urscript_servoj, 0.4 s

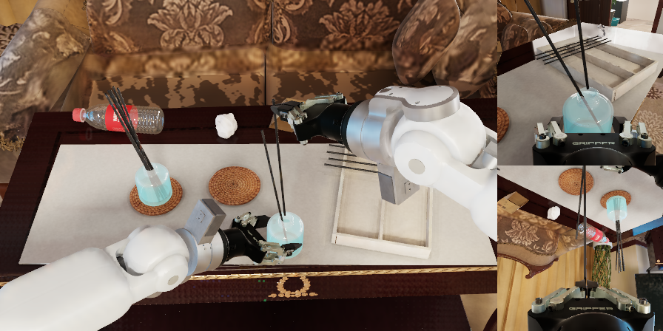R joints 54 43 -72 96 -67 31 -9, 659 -28 329, 70 57 -42, -64 77 -1, 2. L joints -16 -52 64 -88 -79 17 3, 643 -51 36, 51 -70 -49, -81 -59 0, 68. Camera 8 -3 886, 69 2 -72, 1 -100 -2
servoj([0.9343, 0.7530, -1.2588, 1.6694, -1.1760, 0.5375, -0.1536]) # right
rq_move(249) # right
servoj([-0.2814, -0.9077, 1.1191, -1.5366, -1.3832, 0.3038, 0.0467]) # left
rq_move(87) # left

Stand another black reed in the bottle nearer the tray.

servoj([0.9397, 0.7479, -1.2976, 1.6885, -1.1800, 0.5062, -0.1525]) # right
rq_move(255) # right
servoj([-0.2795, -0.9078, 1.1215, -1.5364, -1.3821, 0.3046, 0.0460]) # left
rq_move(112) # left
